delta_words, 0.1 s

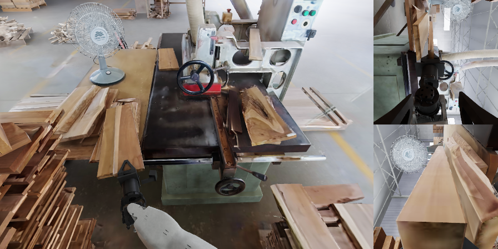R -242 628 447, -33 -1 94, 0 100 1, 23. L -281 606 109, -13 0 99, 0 -100 0, 51. Base. Head -16 42. Camera 725, 0 67 74, 100 0 0

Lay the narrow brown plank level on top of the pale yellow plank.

R left 23 near 17 ccw 2 close 23 L right 0 tipaway 0 open 1 B500500500 E500501
